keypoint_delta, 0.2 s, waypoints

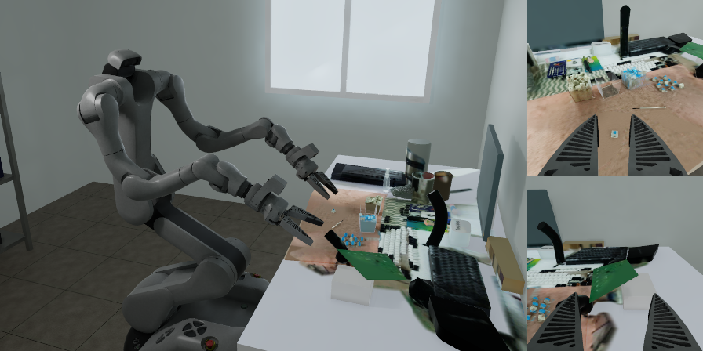R 158 667 1320, 85 44 -30, -34 1 -94, 119. L 270 728 1787, 65 58 -49, -61 1 -79, 54. Base. Camera 809, 0 34 94, 100 0 0

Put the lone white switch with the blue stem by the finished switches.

R500500500498500496501500504 L499505508503504511486504483 B500500500
